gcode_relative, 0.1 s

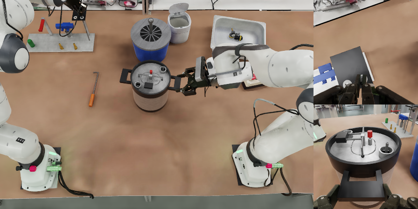R 321 -153 190, 14 84 -53, 99 -16 0, 77. L 719 347 256, 23 -8 -97, -33 -94 0, 6. Camera -288 -23 1250, 42 -2 -91, -2 -100 2

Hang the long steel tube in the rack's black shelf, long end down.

T1 G91 G1 X0.0 Y0.0 Z0.0 A0.0 B0.0 C0.0 S37.6
T2 G91 G1 X0.0 Y0.0 Z0.0 A0.0 B-0.2 C0.1 S19.8
